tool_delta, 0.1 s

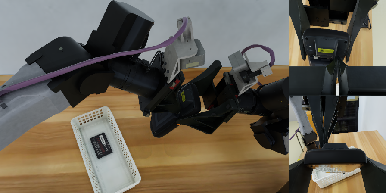R 92 435 263, -98 -22 -4, -6 9 99, 75. L 81 416 245, 86 51 2, 13 -17 -98, 0. Camera 723, 3 84 54, 100 -3 0

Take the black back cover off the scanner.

R502501501500501500459 L502497480500501501500
